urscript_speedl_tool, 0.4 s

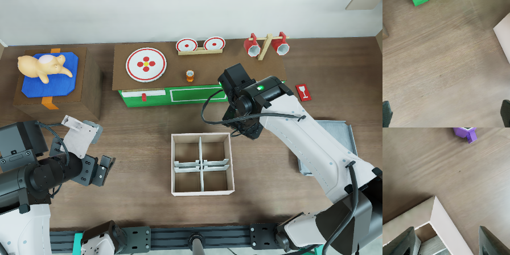R 147 631 240, 8 99 14, 87 0 -49, 49. L -239 562 138, 18 87 46, 93 0 -36, 92. Camera 791, 0 94 35, 100 0 0

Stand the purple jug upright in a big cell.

speedl(in_tool([0.096, 0.020, 0.056, -0.09, 0.11, 0.31]), a=5) # right
rq_move(107) # right
speedl(in_tool([0.000, 0.000, 0.000, 0.00, 0.00, 0.00]), a=5) # left
rq_move(3) # left
